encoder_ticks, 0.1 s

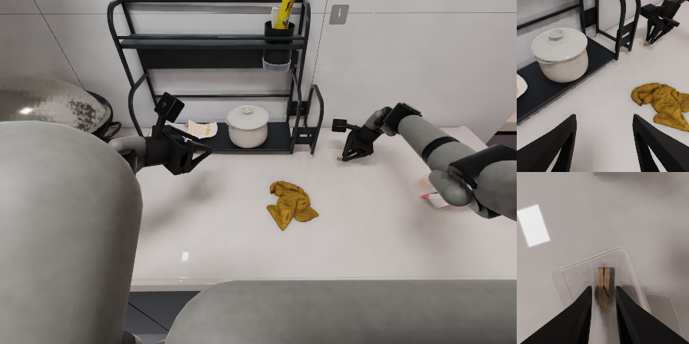R joints -40 18 -15 -49 -31 10 -76, 643 -237 21, 10 34 -93, 96 -28 0, 21. L joints -33 97 -52 -132 63 -6 -13, 472 190 210, 65 -63 -43, -70 -72 0, 50. Torso joints 636. Base. Camera 62 58 550, 69 0 -72, 0 -100 0
1589,2253,1874,1488,1694,2163,1188,21,1667,3153,1455,542,2769,1977,1900,50,636,0,0,2048

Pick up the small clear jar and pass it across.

1589,2264,1856,1470,1715,2176,1184,21,1667,3153,1455,542,2769,1977,1900,50,636,0,0,2048
